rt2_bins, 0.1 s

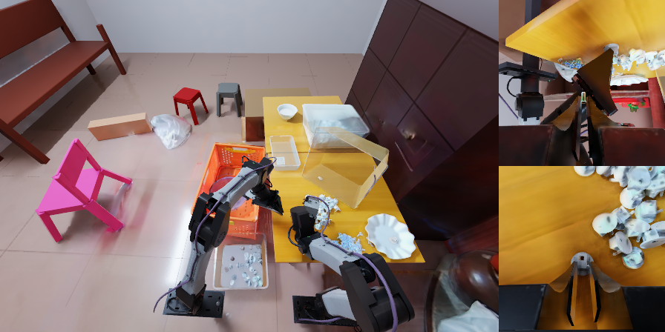R 316 -190 527, 75 -25 -61, -30 -95 3, 15. L 316 -78 615, -23 -45 -86, 87 -50 3, 6. Camera -54 16 1371, 62 4 -78, 5 -100 -1

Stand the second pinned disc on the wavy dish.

0 127 131 132 129 125 144 255 128 128 128 128 128 128 255
